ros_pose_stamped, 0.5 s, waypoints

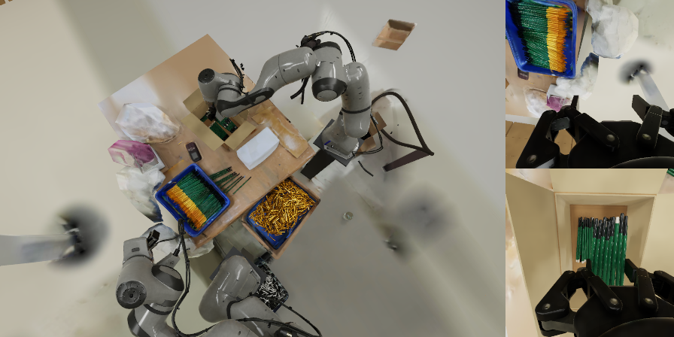R 561 -111 172, -1 0 -100, 7 100 0, 59. L 346 537 386, 45 -2 -89, -1 100 -3, 89. Camera 60 229 1330, 15 -19 -97, -78 -62 0
right_pose: {position: {x: 0.5609, y: -0.1113, z: 0.1719}, orientation: {x: -0.033, y: -0.999, z: -0.001, w: 0.003}}
right_gripper: {position: 0.0590}
left_pose: {position: {x: 0.3462, y: 0.5371, z: 0.3863}, orientation: {x: -0.008, y: 0.973, z: -0.012, w: 0.232}}
left_gripper: {position: 0.0886}

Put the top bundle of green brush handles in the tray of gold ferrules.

right_pose: {position: {x: 0.4440, y: -0.0819, z: 0.2060}, orientation: {x: -0.034, y: -0.999, z: 0.000, w: 0.002}}
right_gripper: {position: 0.0191}
